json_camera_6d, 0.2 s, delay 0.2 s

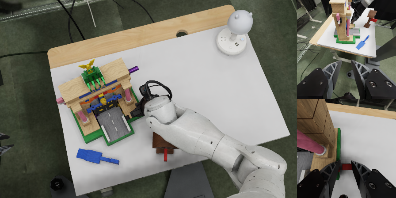R -10 15 1230, -22 -15 96, 90 -42 14, 29. L -432 133 1019, 54 -4 84, 49 83 -28, 26. Camera 1230, 0 -32 -95
{"right": {"position": [-0.010, 0.015, 1.230], "rotation": [-0.383, -0.895, -0.229, 0.897, -0.420, 0.140], "gripper": 0.029}, "left": {"position": [-0.432, 0.133, 1.019], "rotation": [0.684, -0.560, -0.467, 0.487, 0.828, -0.279], "gripper": 0.026}}

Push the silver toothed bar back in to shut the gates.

{"right": {"position": [-0.006, 0.017, 1.214], "rotation": [-0.383, -0.895, -0.229, 0.897, -0.420, 0.138], "gripper": 0.027}, "left": {"position": [-0.433, 0.133, 1.019], "rotation": [0.684, -0.560, -0.468, 0.486, 0.828, -0.279], "gripper": 0.027}}
